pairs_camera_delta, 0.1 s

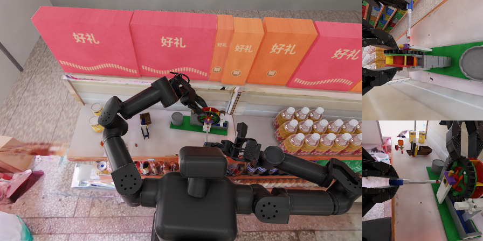R 131 136 1073, -64 5 76, 69 47 55, 18. L 125 -56 1121, 67 48 57, 15 -84 53, 42. Camera 1088, 1 -53 -85

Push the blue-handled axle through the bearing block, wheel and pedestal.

R: position x=+0 y=+0 z=+0 grip=-14 | L: position x=+0 y=+2 z=+3 rotation rx=+0.0 ry=+0.0 rz=-0.1 grip=-11
